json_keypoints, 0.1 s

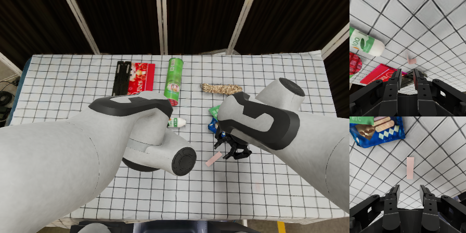R 330 -172 103, -29 31 -91, -74 -67 0, 36. L 393 104 98, 46 42 -79, -67 74 0, 22. Camera 166 -13 844, 35 2 -94, 5 -100 0
{"right": {"points": [363.9, -209.3, 211.2, 350.4, -152.9, 102.5, 308.8, -190.9, 102.5]}, "left": {"points": [338.4, 54.3, 192.7, 379.2, 119.8, 98.5, 407.6, 88.5, 98.4]}}

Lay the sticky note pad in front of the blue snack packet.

{"right": {"points": [364.0, -209.3, 211.2, 350.2, -153.0, 102.5, 309.0, -190.8, 102.5]}, "left": {"points": [338.1, 55.9, 193.5, 378.6, 121.3, 99.0, 407.0, 90.0, 99.0]}}
